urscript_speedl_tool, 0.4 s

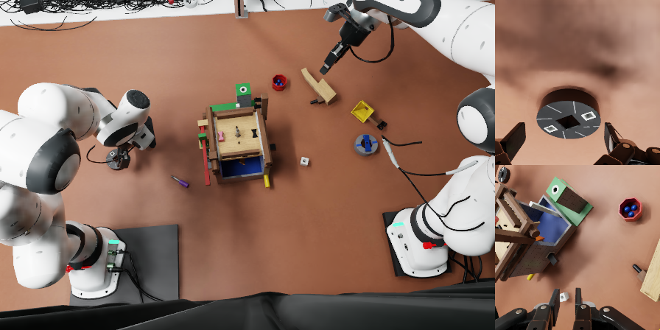R 236 898 659, -45 84 -30, 50 51 70, 22. L -484 1134 464, -48 87 -13, 27 0 -96, 88. Camera 1171, -1 94 35, 100 1 0

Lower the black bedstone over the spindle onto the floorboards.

speedl(in_tool([0.000, 0.000, 0.000, 0.00, 0.00, 0.00]), a=5) # right
rq_move(193) # right
speedl(in_tool([0.000, 0.000, 0.010, 0.00, 0.00, 0.00]), a=5) # left
rq_move(0) # left
